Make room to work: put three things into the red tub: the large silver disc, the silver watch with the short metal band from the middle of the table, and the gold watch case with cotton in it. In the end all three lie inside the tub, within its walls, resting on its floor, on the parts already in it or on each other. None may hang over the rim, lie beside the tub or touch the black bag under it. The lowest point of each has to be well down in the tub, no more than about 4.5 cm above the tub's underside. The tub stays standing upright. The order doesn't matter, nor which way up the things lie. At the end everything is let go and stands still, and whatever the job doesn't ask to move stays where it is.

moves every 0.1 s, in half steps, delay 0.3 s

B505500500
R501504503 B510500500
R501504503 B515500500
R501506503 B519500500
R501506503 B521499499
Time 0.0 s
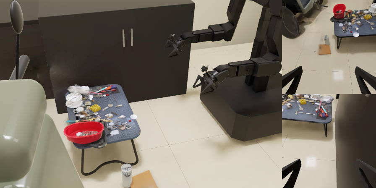C534 R545750746420558483470487595099e653722787 L581743615421551466468514594099e695722646

R501504503 B521499499
B521499500
B521499500
B521499500
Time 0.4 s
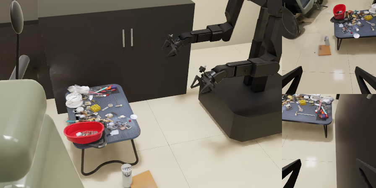C534 R541750745420558483470487595099e649722786 L577743614421551466468514594099e691722645

B522499500
B522499500
B522499499
B522499499
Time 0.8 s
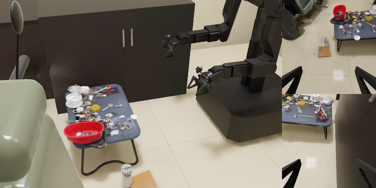C534 R536750743420558483470487595099e645722785 L572743613421551466468514594099e687722643

B521499500
B521499500
B521499500
B521498500
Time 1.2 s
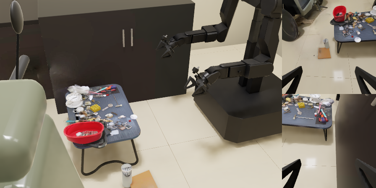C534 R531750742420558483470487595099e640722783 L567743611421551466468514594099e682722642

B521498499
B521498499
B522498500
B522499500
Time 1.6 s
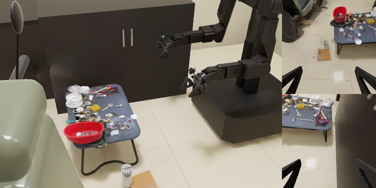C534 R526750740420558483470487595099e635722782 L562743610421551466468514594099e677722640

B522499499
B522499500
B521499500
B521499499
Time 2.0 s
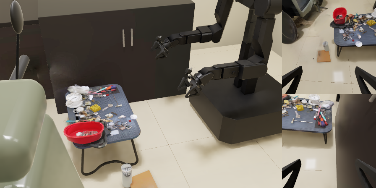C534 R521750739420558483471487595099e630722780 L557743609421551466468514594099e672722639

B521498500
B521498500
B521498499
B521498500
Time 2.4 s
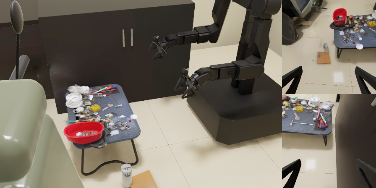C534 R516750738420558483471487595099e625722779 L552743607421551466468514594099e667722637

B521499500
B522499500
B522499499
B522499499
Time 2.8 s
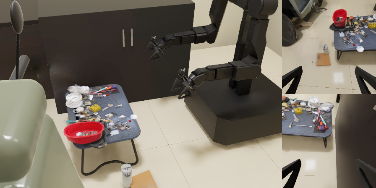C534 R512750736420558483471487595099e620722777 L547743606421551466468514594099e662722636

B522499500
B521498500
B521498500
B521498500
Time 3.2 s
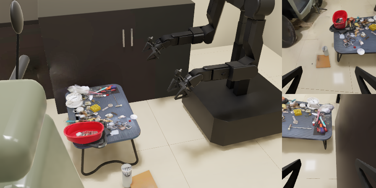C534 R507750735420558483471487595099e616722776 L542743604421551466468514594099e657722634

B521498499
B521499499
B521499500
B522499500
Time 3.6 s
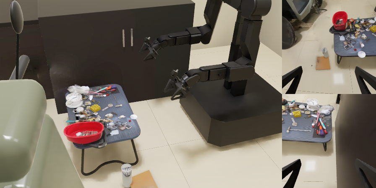C534 R502750734420558483471487595099e611722775 L537743603421551466468514594099e652722633

B522499500
B522498500
B521498500
B521498499
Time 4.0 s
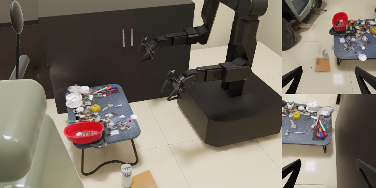C534 R497750732420558484471487595099e606722773 L532743602421551466468514594099e647722632

B521498499
B521499500
B521499500
B521499499
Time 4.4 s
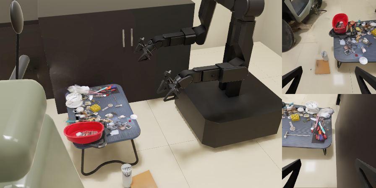C534 R492750731420558484471487595099e601722772 L527743600421551466468514594099e642722630

B522499500
B522499500
B522498499
B522498500
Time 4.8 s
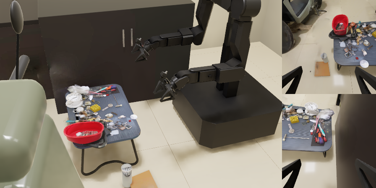C534 R487750730420558484471487595099e596722770 L523743599421551466469514594099e637722629

B521498500
B521498499
B521499500
B521499500
